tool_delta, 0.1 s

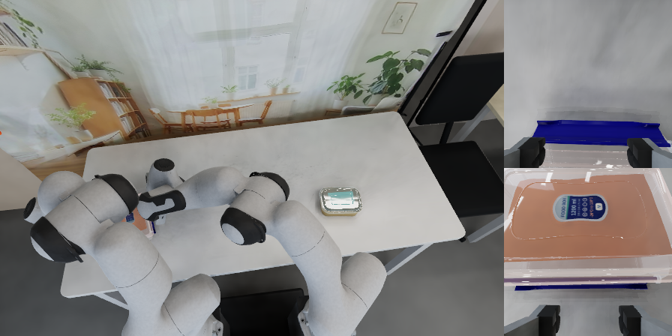R -422 1110 542, -37 92 -13, -35 -1 93, 44. L -603 1099 449, 39 91 12, -36 3 93, 61. Camera 1182, -2 83 55, 100 2 0

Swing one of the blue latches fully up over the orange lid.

R491493501502515499501 L491510484496495498498
